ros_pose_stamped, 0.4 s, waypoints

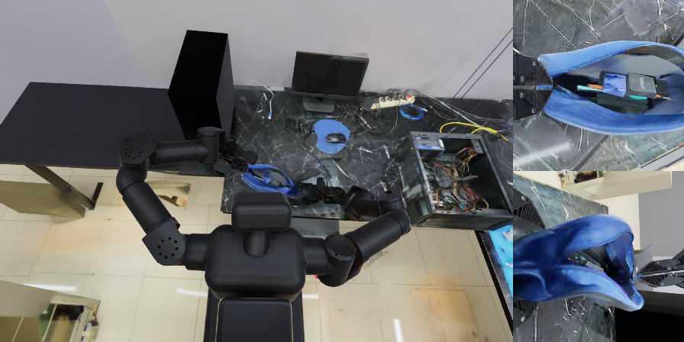R 396 -130 27, 15 93 -35, 99 -16 0, 69. L 462 77 114, 10 -31 -95, -91 35 -21, 7. Camera -174 -4 1212, 50 2 -87, 6 -100 1
right_pose: {position: {x: 0.3955, y: -0.1295, z: 0.0268}, orientation: {x: -0.624, y: -0.532, z: -0.436, w: 0.370}}
right_gripper: {position: 0.0688}
left_pose: {position: {x: 0.4620, y: 0.0765, z: 0.1135}, orientation: {x: 0.549, y: -0.819, z: 0.157, w: 0.047}}
left_gripper: {position: 0.0066}

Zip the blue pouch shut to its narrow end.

right_pose: {position: {x: 0.3954, y: -0.1296, z: 0.0268}, orientation: {x: -0.625, y: -0.531, z: -0.436, w: 0.369}}
right_gripper: {position: 0.0660}
left_pose: {position: {x: 0.4026, y: -0.0158, z: 0.1300}, orientation: {x: 0.557, y: -0.819, z: 0.112, w: 0.081}}
left_gripper: {position: 0.0000}
